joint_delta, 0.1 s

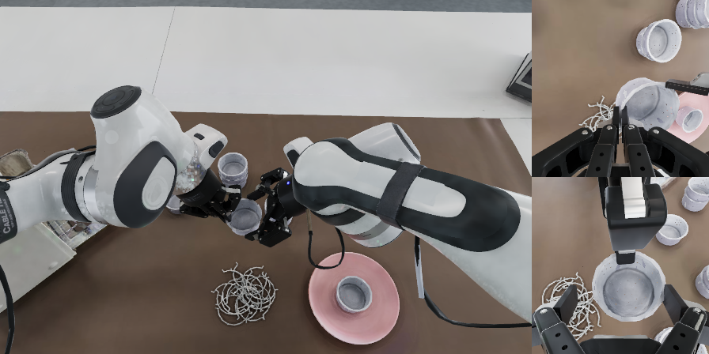R joints 26 7 9 -121 60 142 -97, 476 40 167, 0 69 -72, 100 -2 -1, 88. L joints -19 0 -14 -125 -22 133 -19, 482 87 164, 2 -33 -94, 6 -94 33, 5. Camera 151 16 792, 56 -2 -83, 0 -100 2

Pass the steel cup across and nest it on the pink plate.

R505529506525525516483500 L500500500500500500500495
